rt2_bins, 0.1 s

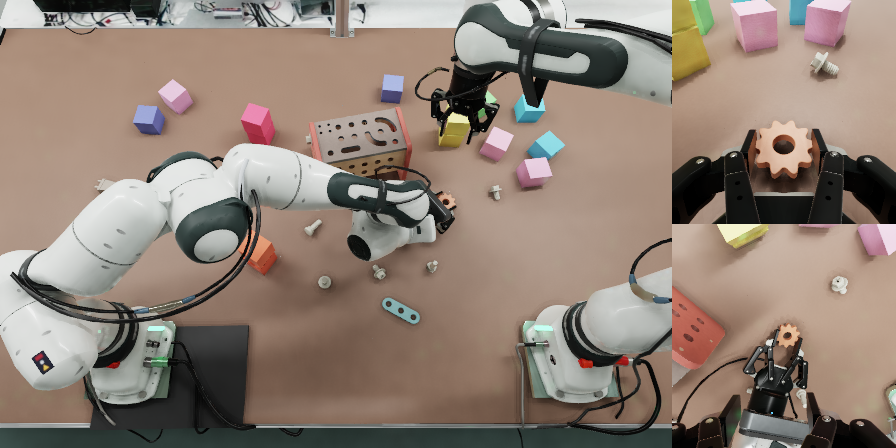R 417 -245 253, -34 -1 -94, -45 -87 18, 60. L 352 -273 26, 52 -72 -46, -81 -59 1, 51. Camera -87 27 1040, 35 0 -94, 0 -100 0

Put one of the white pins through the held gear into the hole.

0 128 128 128 128 128 128 83 129 133 134 133 116 125 224
